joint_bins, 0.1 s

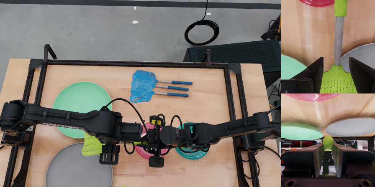R joints 5 93 44 12 4 4, -24 -29 124, 1 82 -58, -100 1 0, 12. L joints -2 116 100 -73 0 -2, -22 71 129, 0 -2 -100, -100 1 0, 32. Camera -189 -28 1021, 37 0 -93, 2 -100 1

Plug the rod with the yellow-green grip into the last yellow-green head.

128 128 128 128 128 128 0 128 126 124 129 128 128 101
